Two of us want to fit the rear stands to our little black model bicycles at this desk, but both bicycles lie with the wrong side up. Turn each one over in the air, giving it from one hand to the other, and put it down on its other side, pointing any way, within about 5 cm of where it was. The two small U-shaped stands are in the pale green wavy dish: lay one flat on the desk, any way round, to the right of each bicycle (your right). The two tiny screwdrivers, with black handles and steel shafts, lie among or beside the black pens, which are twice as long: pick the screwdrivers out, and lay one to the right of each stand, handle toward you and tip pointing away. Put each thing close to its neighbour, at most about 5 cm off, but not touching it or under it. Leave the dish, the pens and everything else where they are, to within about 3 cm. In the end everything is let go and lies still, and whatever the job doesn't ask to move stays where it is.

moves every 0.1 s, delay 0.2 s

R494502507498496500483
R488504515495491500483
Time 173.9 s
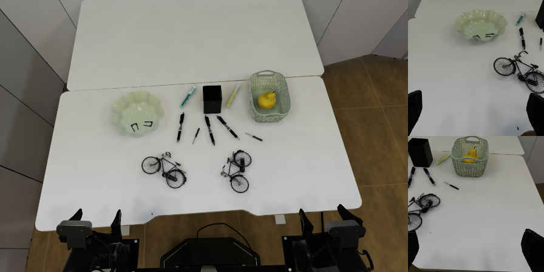C565 R580682279491549587599499511099 L425684277497554584600506499100

R479507524492486499474
R473509530490483499482
R469510531490483498473
R467511531491484497481
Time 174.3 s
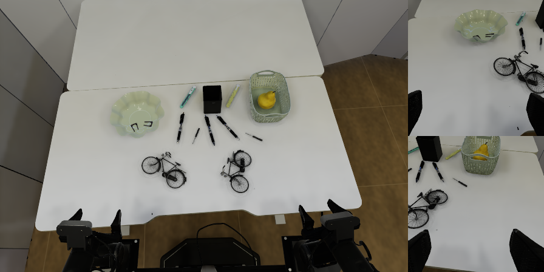C565 R573684285478557579596500527063 L425684277497554584600506499100

R467511529493486496474
R466511528493487495482
R463511526494487495474
R462510524495488495482
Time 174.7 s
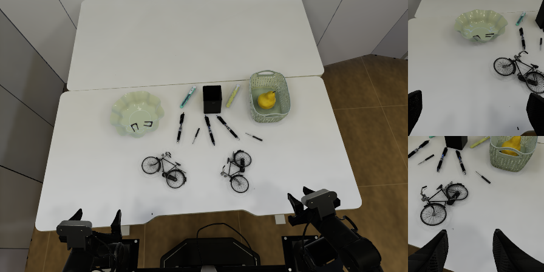C565 R563688293469565570591500541033 L425684277497554584600506499100

R462507524497489495490
R461507523497490494500
R460507522498491494500
R459508521498491494500
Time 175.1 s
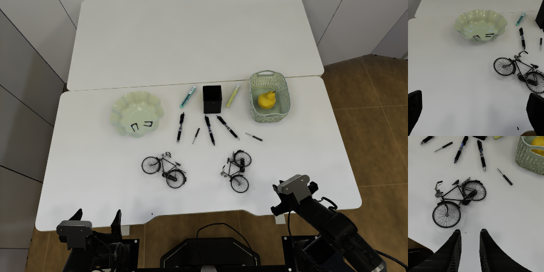C565 R551692299465572560585498553015 L425684277497554584600506499100

R459508521499491494500
R458509520499491494500
R458510518499492494500
R457510517500492495500
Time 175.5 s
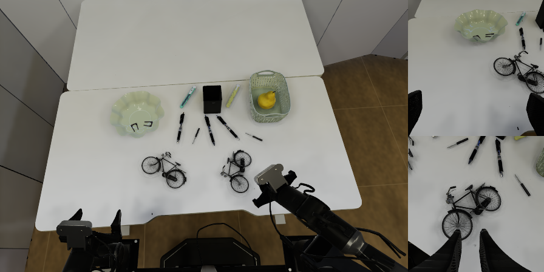C565 R539696305465577554579494561015 L425684277497554584600506499100

R457511517500493495500
R457512517500493494500
R457512516501493494500
R457513515502493494500
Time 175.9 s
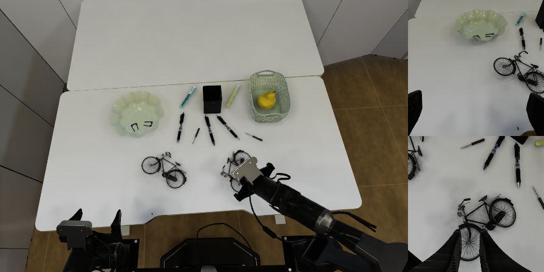C565 R526700310467581549574490567015 L425684277497554584600506499100

R457514514502493494500
R457514514502493495500
R457514513502494495500
R458515513502494494500
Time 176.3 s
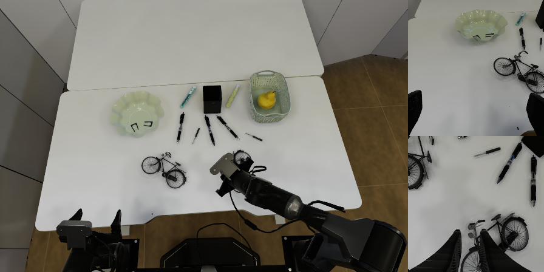C565 R512705314469582547568484571015 L425684277497554584600506499100

R458516512503494494500
R460517512503495493500
R461518512504495493500
R461518512504495493500
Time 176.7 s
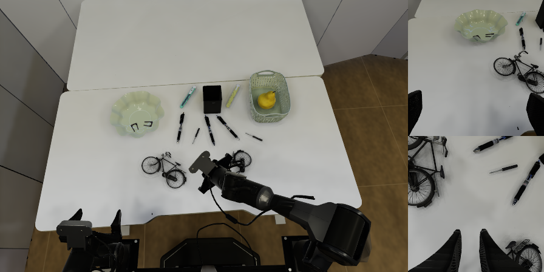C565 R498710318470583547562480575015 L425684277497554584600506499100

R461518511504496494500
R462518511505496494500
R465517510505496494500
R470516508505497495500
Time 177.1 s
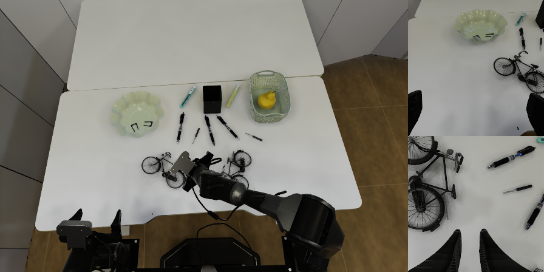C565 R485716321472583549557473578015 L425684277497554584600506499100

R475513507504497495500
R484509505503498496500
R487507505503498497500
R489507504503498497500
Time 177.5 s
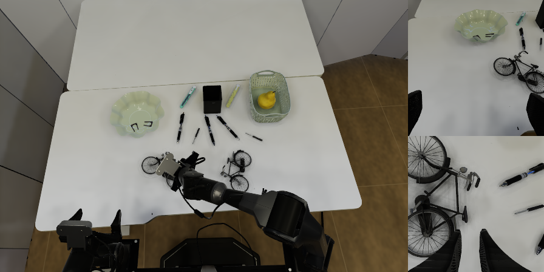C565 R476720323474582551554469578015 L425684277497554584600506499100

R489507504503498497500
R490507503502498497500
R491506503502499497500
R492505503502499497500
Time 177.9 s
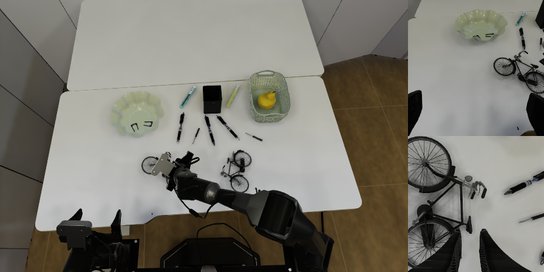C565 R472722324474581552552467578015 L425684277497554584600506499100

R492505503502499497500
R492506503502498497500
R495505502502498497500
R497503501502499498500
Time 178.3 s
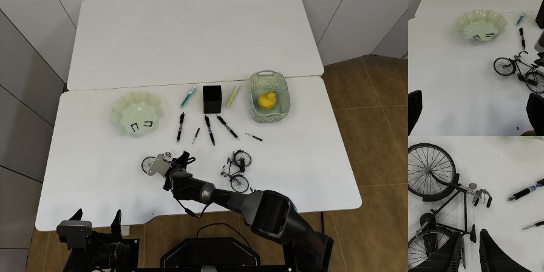C565 R469723325474581553552466578015 L425684277497554584600506499100

R499502501
hold
R500502501
R500502501
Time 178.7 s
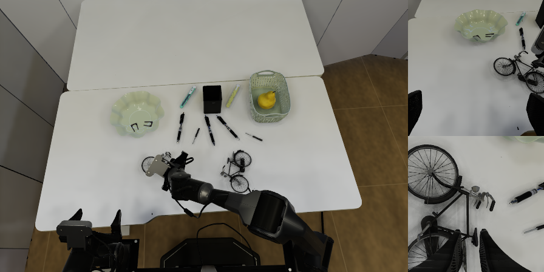C565 R468723325474581553551464579015 L425684277497554584600506499100

hold
hold
hold
hold
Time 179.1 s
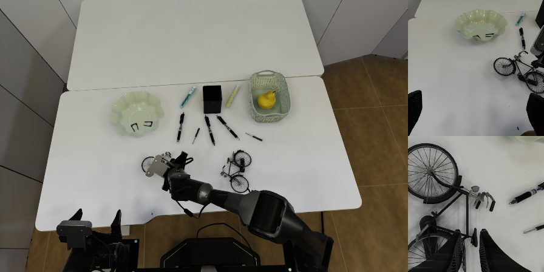C565 R469724325475581554550463578015 L425684277497554584600506499100

hold
R496510505500499499500
R494518509
R494522510499499498500
R495520510
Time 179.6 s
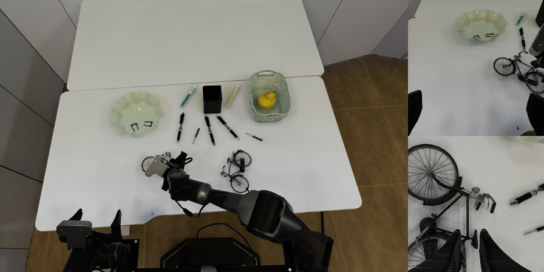C565 R467726325475581554550463578015 L425684277497554584600506499100

R496515511
R497512511
R498508508
R497506507
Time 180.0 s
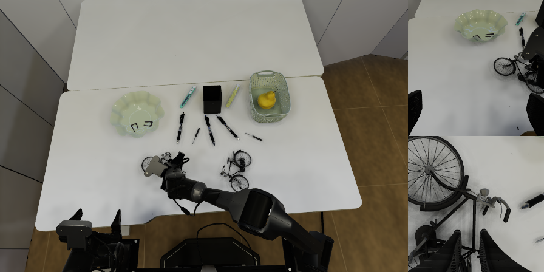C565 R466733328478582553549462579015 L425684277497554584600506499100

R497505507
R497506508
R498505508
R498504507
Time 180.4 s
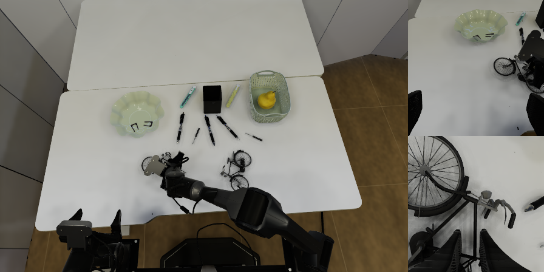C565 R465735329478582553549462579015 L425684277497554584600506499100

R498504507
R499503505
R500502504
R500501504
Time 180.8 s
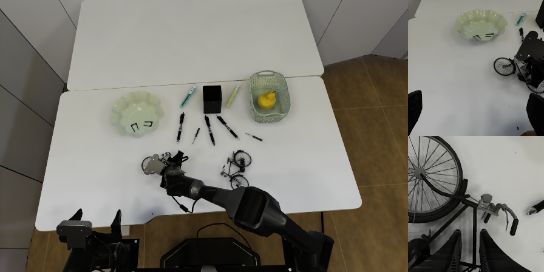C565 R465736330477582553549462579015 L425684277497554584600506499100

R500502503
R501501503
R501501503
hold
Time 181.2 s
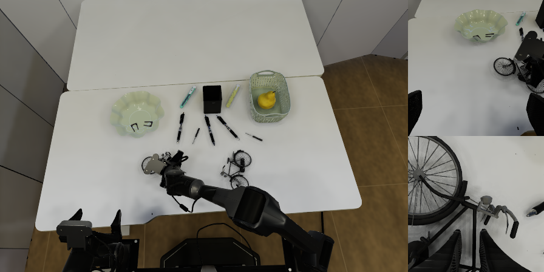C565 R465736331477581553549463579015 L425684277497554584600506499100

hold
hold
hold
hold
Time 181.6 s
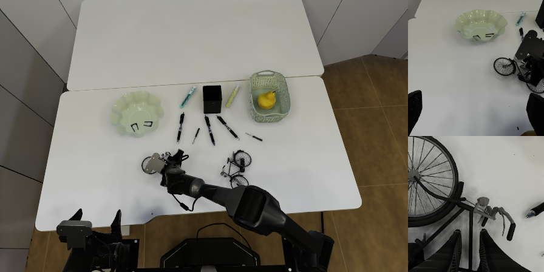C565 R465736331476581553549463579015 L425684277497554584600506499100

R500500499500500500485
R500501499500500500485
hold
hold
hold
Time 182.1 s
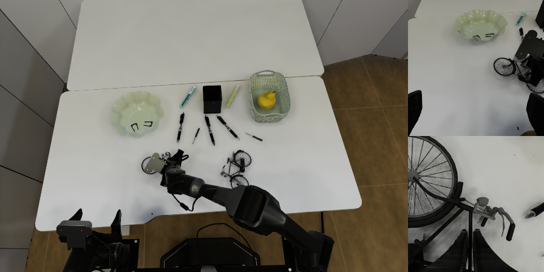C565 R465736331476581553549463579003 L425684277497554584600506499100

hold
R500492499
R500485499
R500471499 L504500502498500497500
R500457500 L507500505495500493500
R499451501 L508500506494500492500
R501457501495505506498 L515498509492500487500
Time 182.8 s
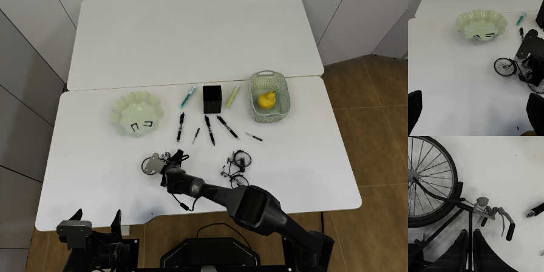C565 R465733331477582552547463580003 L426684277498555583600505499100

R506466499489508511498 L520496512490500483500
R511473499485511514498 L525494515488499479500
R514476500483512515498 L526494517487498478500
R514478499483512516498 L526493518488498478500
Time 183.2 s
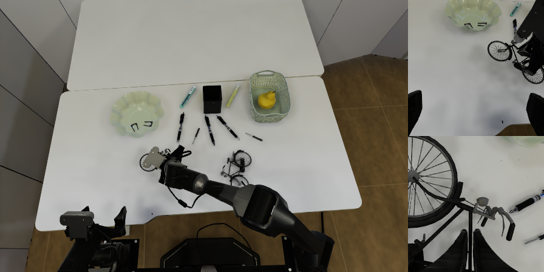C565 R467724330475585546555474579003 L430686280507565575599490500100

R512478498483512517498 L527493518488498478500
R510477497484512517498 L527492519488498478500
R509476497484511517498 L527492519488498478500
R509476497484511517498 L528492519487497479500
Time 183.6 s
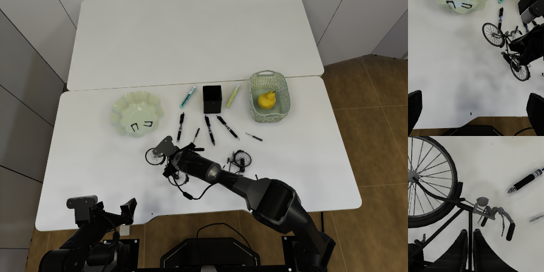C565 R473720329468589532569499573003 L438686285521573564594468506100

R510476498484512518498 L528492520487497479500
R510475498484512518498 L528492520486496479500
R510475498484512518498 L527492521487497480500
R509475498484512518498 L529492520486497479500
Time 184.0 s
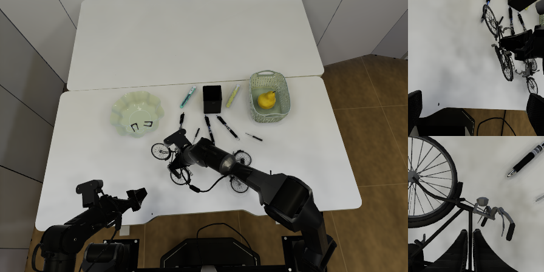C565 R478716327458589519576523560003 L447686290537577552585449516100

R509475498484512517498 L529492520486496479500
R510475497484512517498 L529492520486496479500
R511476496484512517498 L529491521486496479500
R511476495484512517498 L530491521486496479500
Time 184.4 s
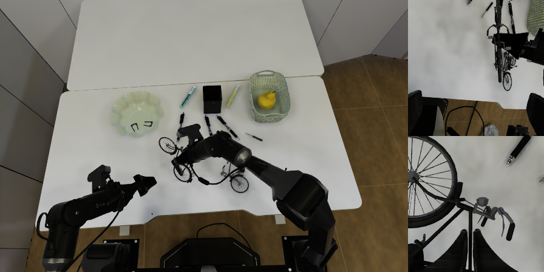C565 R482711327446583510578546542003 L455685295551575541571436528100

R511476496484512517498 L530491521486496479500
R511476496484511517498 L530491520485496480500
R511476496484511518498 L530491520485497480500
R511476495484511518498 L530491520485497480500
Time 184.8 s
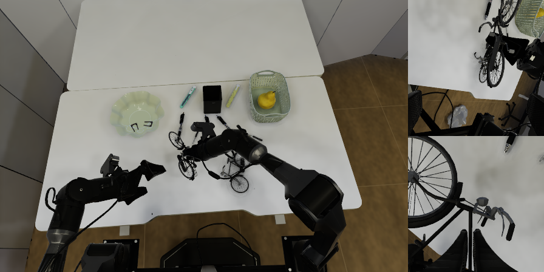C565 R486706326434575505574564520003 L464684301566569531555428543100

R511475495484511518498 L530491520485497479500
R510475494484511518498 L531491519484497479500
R510475495485511519498 L531490519484497480500
R510475495485511519498 L531490519484497480500
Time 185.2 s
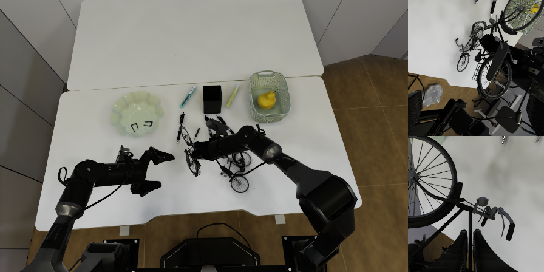C565 R491702325423564503564577496003 L472684308578558523537428558100

R511475496485511520498 L530490518484498480500
R506478497491506515498 L522491511489499485500
R505479497492506514498 L520491509490499486500
R505479497493505513498 L520491508490500486500
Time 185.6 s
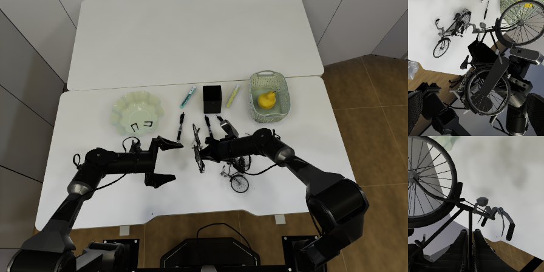C565 R495699324414552505549583474003 L480683314587546519520433571100

R505479496492505513498 L520491509490500486500
R503481498495503511498 L515491506493500490500
R502482497496503510498 L513491505494501491500
R502483497497503510498 L512492504495501491500
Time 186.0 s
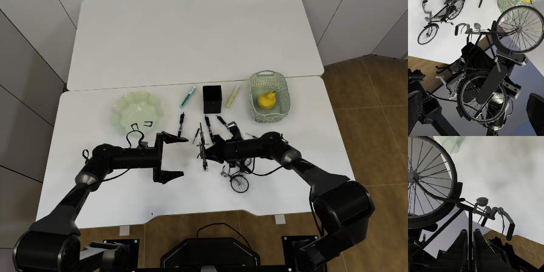C565 R498697324411544507539584463003 L485683317591538518511438578100

R502483497497503510498 L513492504494501491500
R502482498497502510498 L513492504495501491500
R502482498497502510498 L513492504495501492500
R502482498497502509498 L512492503495501491500
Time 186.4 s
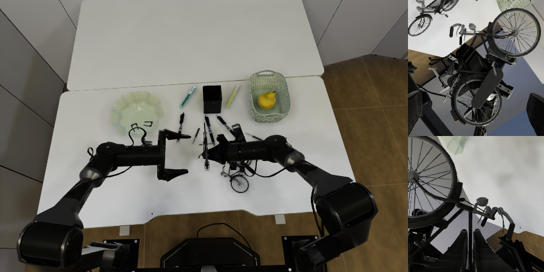C565 R499696323409540509532584457003 L487682319593533517506442581100

R500483498498501508498 L510492502496501493500
R499484499500500507498 L508493501497501494500
R498485499501500506498 L506493499498502496500
R498486498501499505498 L505494499499502497500
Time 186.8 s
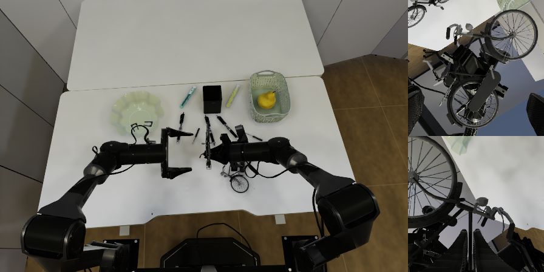C565 R500694323407536510528584453003 L489682320594529517502445583100

R498486498501499505498 L505494498500502497500
R498486498502499504498 L505494498500502497500
R498489499502499504498 L503495498500502497500
R499493500 L502496499
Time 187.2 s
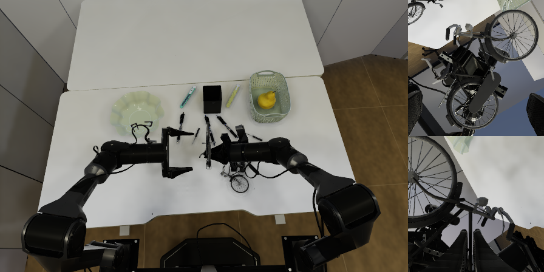C565 R500693323407534510526584453003 L490681320595528516502446584100

R499496500 L501498500
hold
hold
hold
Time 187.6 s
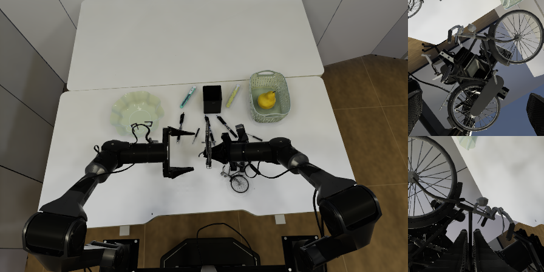C565 R499691323406532510524585454003 L491680320595526515502446584100

hold
L510503500
L519505499500500501500
L516505500
L515507504
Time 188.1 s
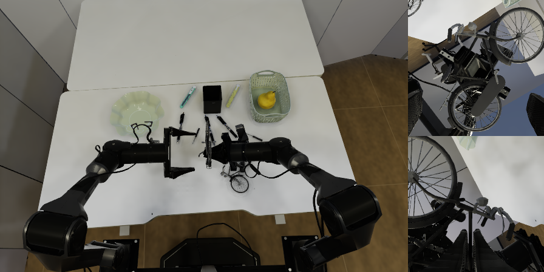C565 R499691323406532510524585454003 L494681319596525513503446584100

L513507506501498502500
L512507506
L511506506
L509505505
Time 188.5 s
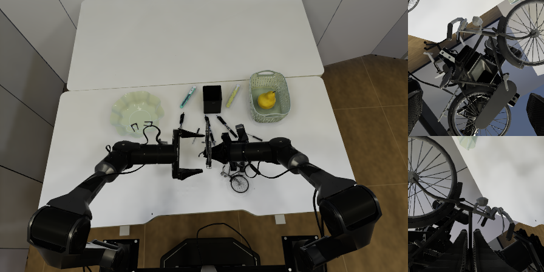C565 R499691323406532510524585454003 L499682319596526512504445584100

L508505505
L506505505
L506505505
L507505505
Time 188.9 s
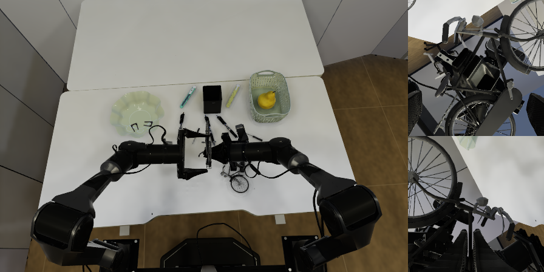C565 R499691323406532510524585454003 L502683319596526512504445584100

L507504505
L504504505
L501503505
L499503504
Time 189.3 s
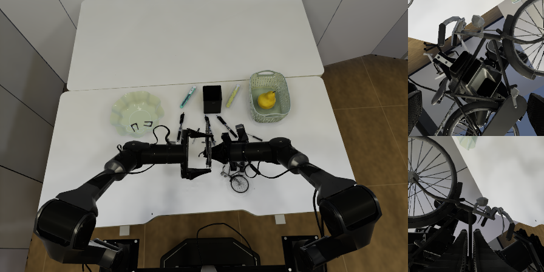C565 R499691323406532510524585454003 L504684320596526512504445584100

L499503504
L499503504
L499503503
L499502503
L499501501
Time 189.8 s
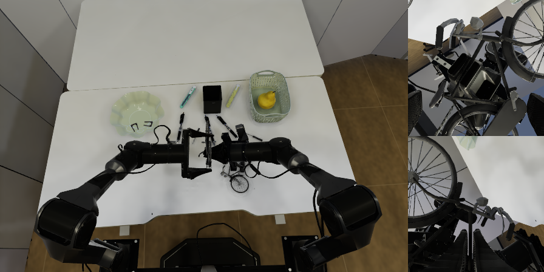C565 R499691323406532510524585454003 L504684320595527513504445584100

hold
hold
hold
L500500500500500500460
